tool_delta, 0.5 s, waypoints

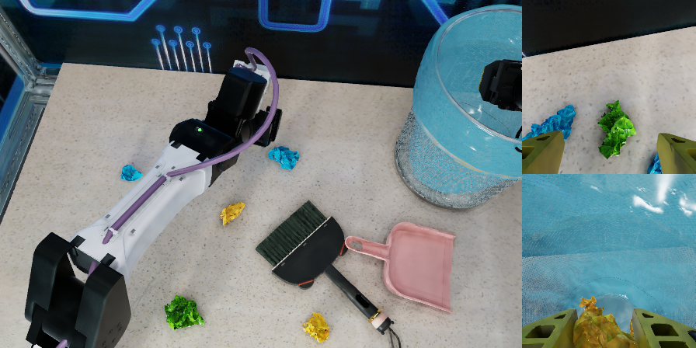R 387 521 422, 12 67 73, 99 -1 -14, 34. L -12 654 454, 21 66 72, 96 1 -29, 60. Camera 759, 1 90 44, 100 -1 0

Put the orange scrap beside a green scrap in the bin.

R501500500499501501495 L500500500500501500499
